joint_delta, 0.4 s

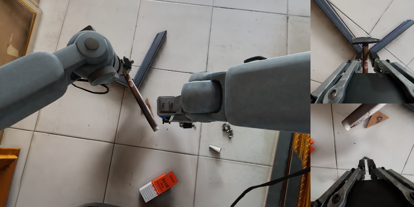R joints 12 78 -110 80 55 -30 -12, 357 -55 55, 0 6 -100, 98 19 1, 8. L joints 33 -58 30 -77 -120 7 -60, 475 164 73, 24 -2 -97, 61 -78 17, 19. Camera 248 0 737, 20 6 -98, 17 -99 -2

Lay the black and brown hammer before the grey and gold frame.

R489584504431480510451496 L534543441494489497508481
